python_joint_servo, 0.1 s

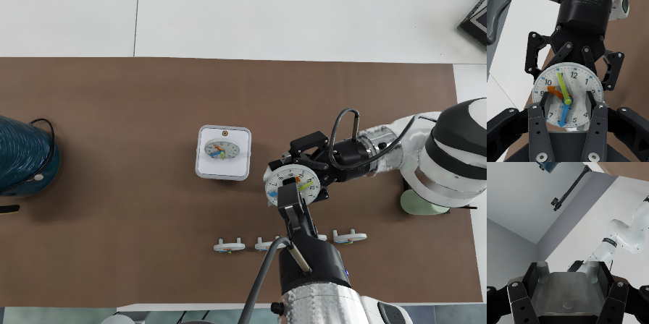R joints -1 11 9 -114 84 83 15, 489 -58 343, -30 95 2, -74 -22 -64, 69. L joints -14 -1 -45 -103 40 125 -8, 467 -84 376, 67 -4 -74, -68 -42 -59, 48. Camera 467 7 765, 14 -1 -99, 0 -100 1
right.servo_j([-0.017, 0.192, 0.152, -1.982, 1.467, 1.454, 0.258])
right.gripper.move(0.069)
left.servo_j([-0.246, -0.010, -0.789, -1.800, 0.701, 2.190, -0.146])
left.gripper.move(0.048)

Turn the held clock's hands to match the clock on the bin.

right.servo_j([-0.017, 0.191, 0.152, -1.982, 1.467, 1.455, 0.258])
right.gripper.move(0.048)
left.servo_j([-0.247, -0.007, -0.789, -1.794, 0.695, 2.180, 0.355])
